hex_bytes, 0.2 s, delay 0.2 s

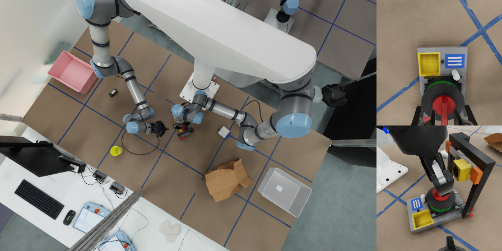R -165 1255 121, 67 74 3, 5 0 -100, 0. L -39 1265 137, 9 97 -25, 93 1 37, 32. Camera 1362, 0 99 12, 100 0 0

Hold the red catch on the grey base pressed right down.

800800800800800800FFD8007C965A7D78707A3A38
